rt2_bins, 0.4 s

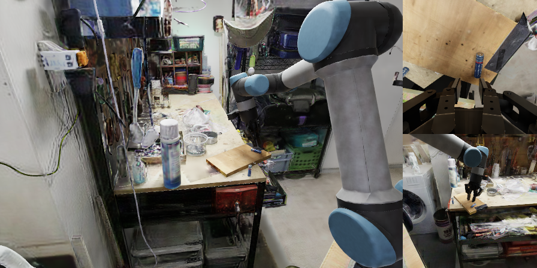R 538 -190 81, -37 -6 -93, 21 -98 -2, 28. Camera 72 615 560, 64 -63 -44, -71 -71 -1

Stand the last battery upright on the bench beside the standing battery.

0 130 125 128 125 137 126 170
